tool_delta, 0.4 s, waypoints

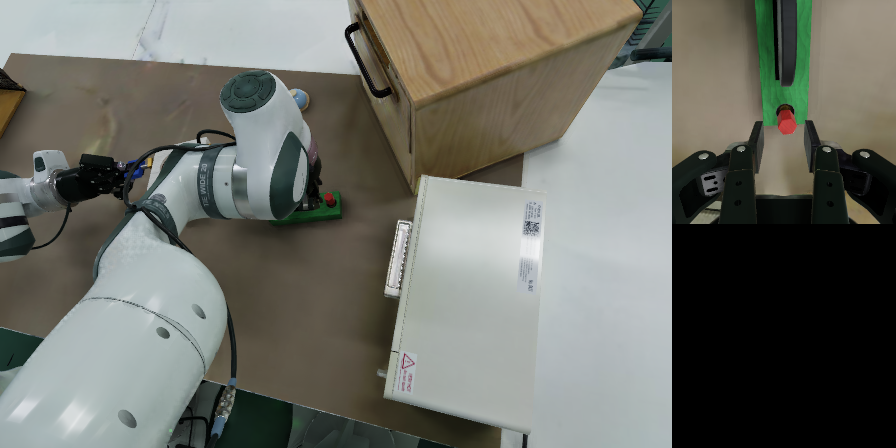R -167 692 324, 1 100 6, -3 -6 100, 36. L -568 665 396, 98 1 18, -4 -97 23, 15. Camera 810, -17 93 34, 98 18 0

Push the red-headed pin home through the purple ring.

R486505517508502498501 L498499499497498522485
